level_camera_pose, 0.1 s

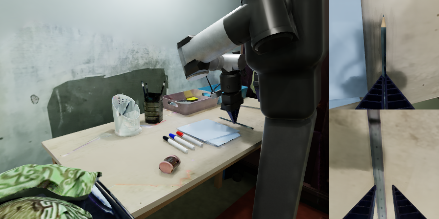R 527 376 1286, 13 98 -15, -60 -4 -80, 30. L 313 404 1028, 14 98 11, 78 -18 60, 4. Camera 435, 0 32 95, 100 1 0
R632594571513598485440496420030 L578601507514598511578482560004

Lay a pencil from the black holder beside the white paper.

R633595572515598486441498420030 L578602507514598510578482560000
